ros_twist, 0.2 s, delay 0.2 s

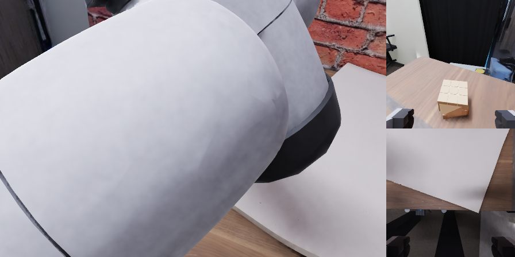R 326 -248 301, -2 -3 -100, 1 -100 3, 78. L 590 502 114, -37 73 -57, 89 45 0, 78. Camera 73 54 546, 69 30 -66, 40 -92 0

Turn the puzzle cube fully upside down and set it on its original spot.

finished: true
